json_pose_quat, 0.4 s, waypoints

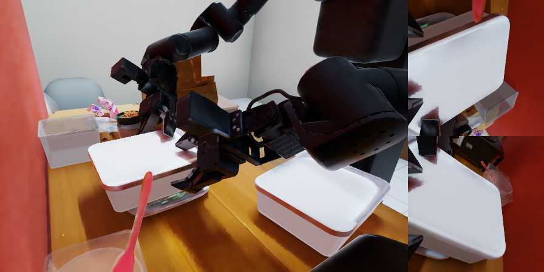R 512 -50 89, 33 78 -54, 51 -62 -59, 75. L 501 65 85, 45 -71 -55, -39 -70 59, 74. Camera 659 462 341, -42 -81 -41, -89 46 2
{"right": {"position": [0.512, -0.050, 0.089], "rotation": [0.398, -0.860, -0.173, -0.270], "gripper": 0.075}, "left": {"position": [0.501, 0.065, 0.085], "rotation": [0.372, 0.874, -0.098, 0.298], "gripper": 0.074}}

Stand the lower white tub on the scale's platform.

{"right": {"position": [0.512, -0.060, 0.089], "rotation": [0.403, -0.857, -0.177, -0.269], "gripper": 0.073}, "left": {"position": [0.497, 0.074, 0.086], "rotation": [0.376, 0.871, -0.101, 0.298], "gripper": 0.071}}
